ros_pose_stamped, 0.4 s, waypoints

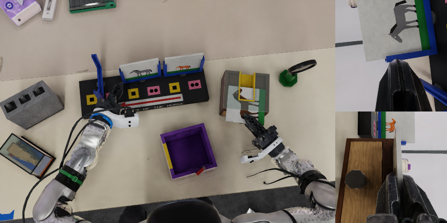R 287 -221 69, 83 56 -1, 1 0 100, 5. L 400 110 107, 87 -42 -26, -23 12 -96, 0. Camera 70 17 958, 28 -3 -96, -11 -99 0
right_pose: {position: {x: 0.2872, y: -0.2211, z: 0.0694}, orientation: {x: 0.336, y: 0.625, z: 0.622, w: 0.331}}
right_gripper: {position: 0.0049}
left_pose: {position: {x: 0.4000, y: 0.1095, z: 0.1071}, orientation: {x: -0.421, y: 0.674, z: -0.514, w: 0.324}}
left_gripper: {position: 0.0000}

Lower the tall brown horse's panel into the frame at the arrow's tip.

right_pose: {position: {x: 0.2076, y: -0.2053, z: 0.0700}, orientation: {x: 0.336, y: 0.625, z: 0.622, w: 0.331}}
right_gripper: {position: 0.0000}
left_pose: {position: {x: 0.3045, y: 0.0587, z: 0.1698}, orientation: {x: -0.251, y: 0.604, z: -0.616, w: 0.439}}
left_gripper: {position: 0.0290}
